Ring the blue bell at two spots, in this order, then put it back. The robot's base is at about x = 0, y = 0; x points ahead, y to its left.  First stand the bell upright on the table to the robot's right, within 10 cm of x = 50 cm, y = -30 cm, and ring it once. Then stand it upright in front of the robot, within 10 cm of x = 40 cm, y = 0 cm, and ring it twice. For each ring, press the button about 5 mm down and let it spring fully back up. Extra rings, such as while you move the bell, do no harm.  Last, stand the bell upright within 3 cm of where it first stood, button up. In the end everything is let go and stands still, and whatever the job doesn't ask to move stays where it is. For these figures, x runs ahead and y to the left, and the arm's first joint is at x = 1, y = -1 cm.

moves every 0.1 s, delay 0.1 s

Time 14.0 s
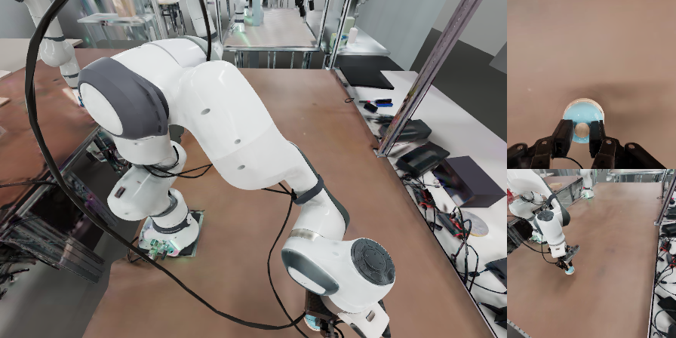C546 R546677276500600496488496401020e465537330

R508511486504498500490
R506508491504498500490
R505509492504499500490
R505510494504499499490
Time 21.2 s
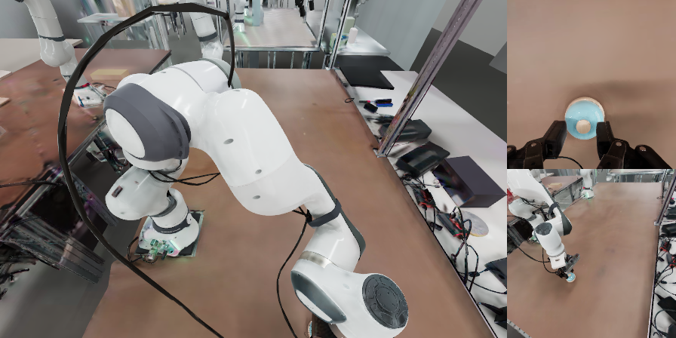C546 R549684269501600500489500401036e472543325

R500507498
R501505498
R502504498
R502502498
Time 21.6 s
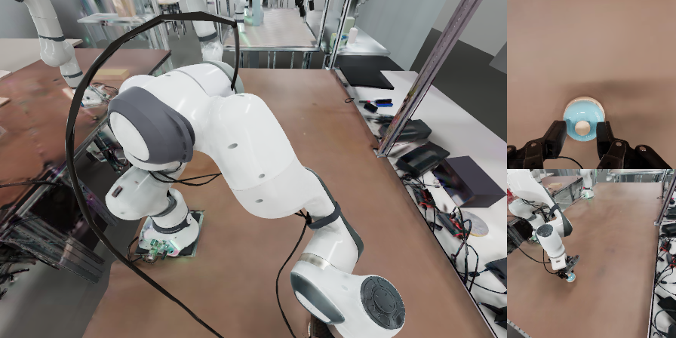C546 R548686269500600500489500401036e473544324

R502500499
R502498499
R502498499
R502498499500500500464
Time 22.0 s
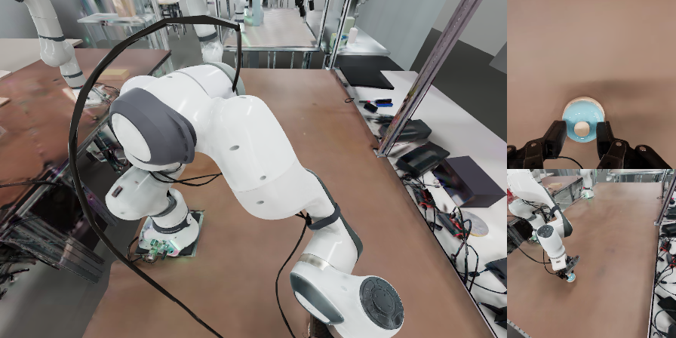C546 R548687269500600500489500401036e474544324

R502498499500500500464
R502498499500500500466
R502498499500500500474
R501499500500500500480
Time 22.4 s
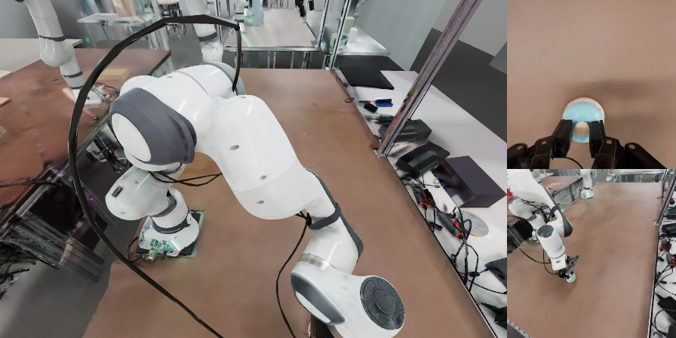C546 R549687269500600500489500401020e474544324

R500500500500500501480
R500500500500500501480
hold
hold
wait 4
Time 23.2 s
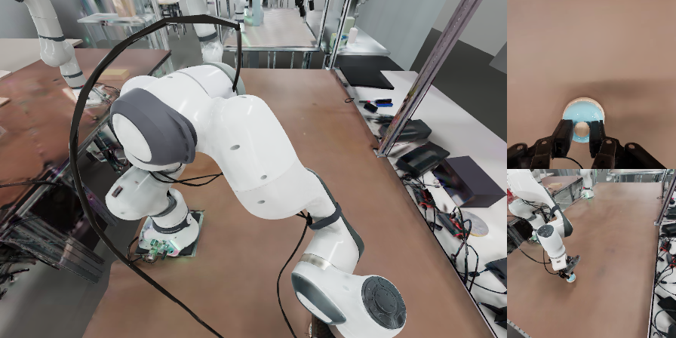C546 R549687269500600500490500401020e474544324

R499494500
R499489500
R498480504
R496472509
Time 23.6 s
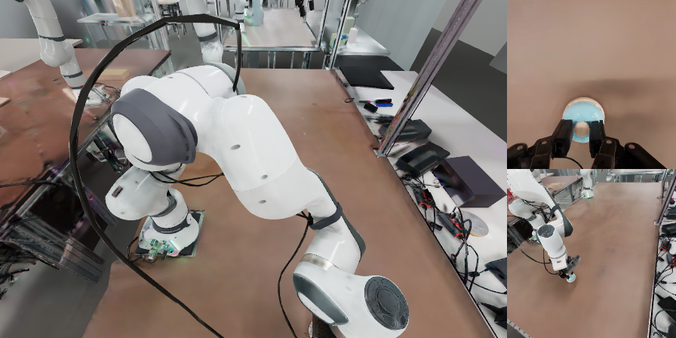C546 R549686269499600500490500401020e474544325

R491468522
R487468533
R481474544
R476481550
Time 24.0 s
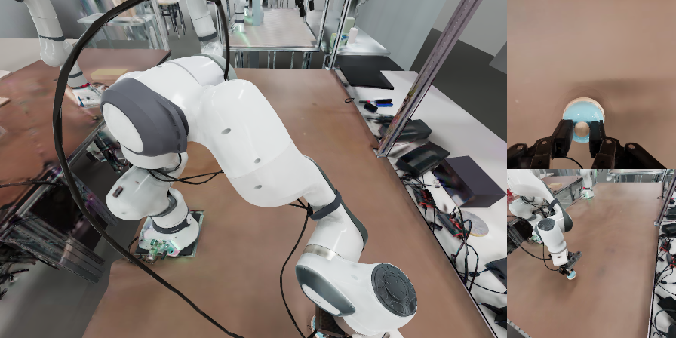C546 R550680273499600500490499401020e470541327

R473487552
R473491552
R475493551
R477494550500500497490
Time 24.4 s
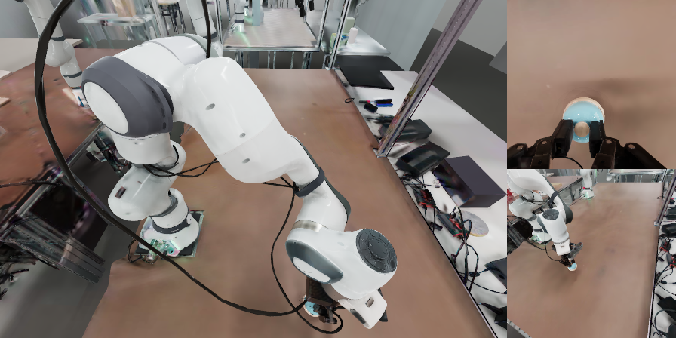C546 R546677285497600500490500401020e465537332

R478494550499500496490
R479494551499500496490
R479494549499500496490
R480494549500500496490
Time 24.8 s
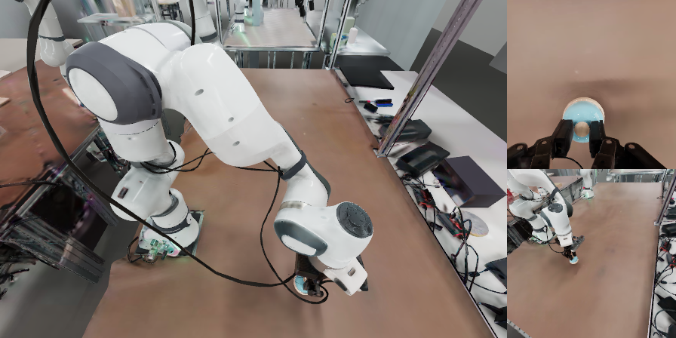C546 R540677301496600500490500401020e458533336

R480494548500501496490
R480494548499501496490
R480495548499501496490
R480495548499500496490
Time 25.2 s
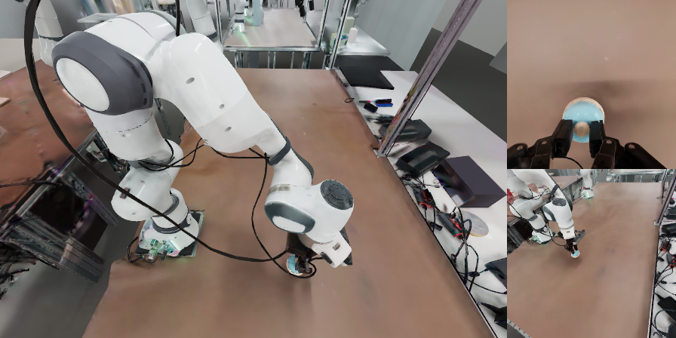C546 R536677315496600500490500401020e452531339

R480495548500500496490
R480496547500500495490
R480497546500501495490
R481501543500501496490
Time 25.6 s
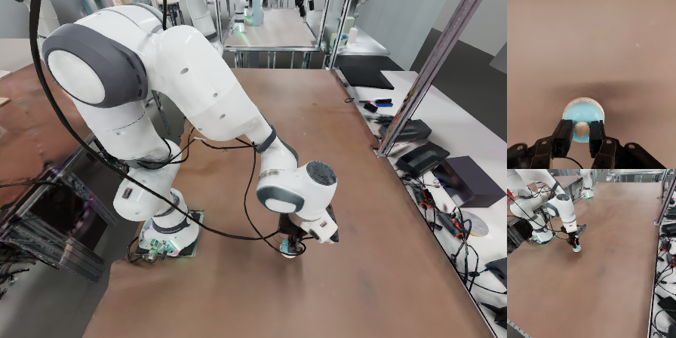C546 R532677329496600500490500400020e447529342

R482503540500501496490
R487502527500501496490
R490505521500501496490
R491507517500501496490
